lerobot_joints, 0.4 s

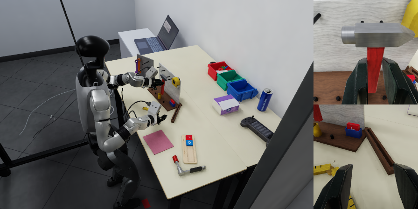R joints -1 -27 2 -32 24 38 14, 306 -112 71, 82 47 -32, 49 -87 -1, 46. L joints -46 20 -30 -18 -68 39 79, 384 73 136, 93 12 -35, 12 -99 0, 16. Camera -80 -961 913, 30 71 -64, 92 -39 0
{"right_j1.pos": -0.6, "right_j2.pos": -26.8, "right_j3.pos": 2.4, "right_j4.pos": -31.8, "right_j5.pos": 24.0, "right_j6.pos": 37.5, "right_j7.pos": 13.7, "right_grip.pos": 55, "left_j1.pos": -45.6, "left_j2.pos": 19.8, "left_j3.pos": -30.5, "left_j4.pos": -17.7, "left_j5.pos": -67.5, "left_j6.pos": 39.2, "left_j7.pos": 78.7, "left_grip.pos": 20}

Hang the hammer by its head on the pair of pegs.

{"right_j1.pos": -0.6, "right_j2.pos": -26.8, "right_j3.pos": 2.4, "right_j4.pos": -31.8, "right_j5.pos": 24.0, "right_j6.pos": 37.5, "right_j7.pos": 13.7, "right_grip.pos": 55, "left_j1.pos": -49.9, "left_j2.pos": 19.7, "left_j3.pos": -30.3, "left_j4.pos": -6.4, "left_j5.pos": -62.8, "left_j6.pos": 34.9, "left_j7.pos": 70.0, "left_grip.pos": 0}
